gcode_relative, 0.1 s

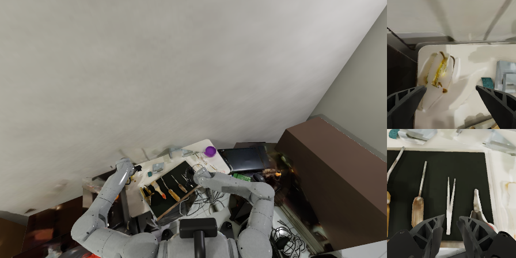R 456 19 91, 39 31 -87, 62 -79 0, 24. L 517 440 120, 41 15 -90, 35 -94 0, 73. Camera -69 16 1169, 69 -2 -72, -3 -100 0

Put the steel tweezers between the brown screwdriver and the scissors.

T1 G91 G1 X0.3 Y-0.6 Z1.4 A0.0 B0.0 C0.0 S25.2
T2 G91 G1 X0.0 Y0.0 Z0.0 A0.0 B0.0 C0.0 S73.4
